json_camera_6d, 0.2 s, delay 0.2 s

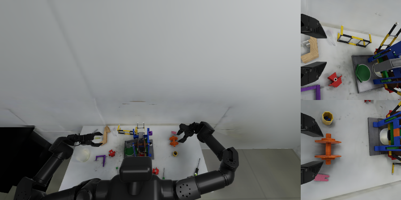R 264 355 1196, -44 60 67, 0 -74 67, 62. L -422 338 1101, 45 24 86, 7 95 -30, 61. Camera 1232, 2 -67 -74
{"right": {"position": [0.264, 0.355, 1.196], "rotation": [-0.898, -0.293, -0.330, -0.003, -0.744, 0.669], "gripper": 0.062}, "left": {"position": [-0.422, 0.338, 1.101], "rotation": [0.892, -0.197, -0.407, 0.074, 0.951, -0.299], "gripper": 0.061}}

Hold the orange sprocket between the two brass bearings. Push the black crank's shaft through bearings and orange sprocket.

{"right": {"position": [0.264, 0.355, 1.196], "rotation": [-0.898, -0.292, -0.330, -0.004, -0.744, 0.669], "gripper": 0.063}, "left": {"position": [-0.471, 0.350, 1.122], "rotation": [0.834, -0.408, -0.371, 0.302, 0.901, -0.311], "gripper": 0.061}}
